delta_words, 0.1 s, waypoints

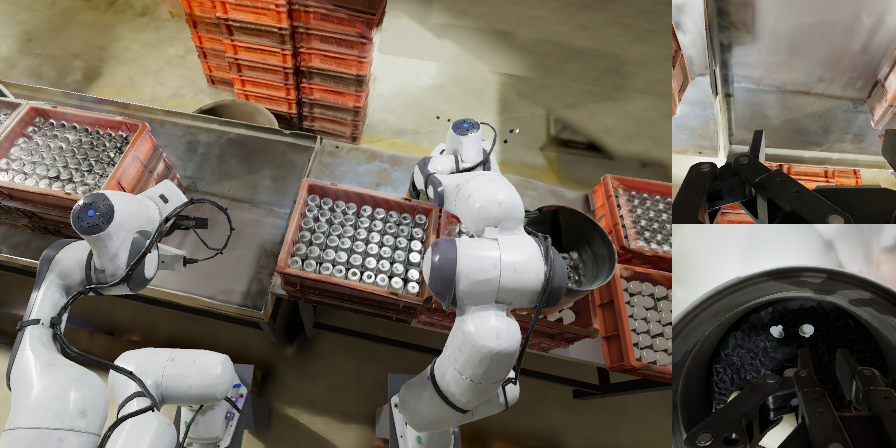R 407 999 670, 23 97 6, 10 4 -99, 24. L -365 804 452, 4 89 46, -100 1 7, 88. Camera 1192, 1 87 49, 100 -1 0

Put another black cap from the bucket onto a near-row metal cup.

R right 1 down 1 away 5 tipaway 1 ccw 1 tipleft 2 close 1
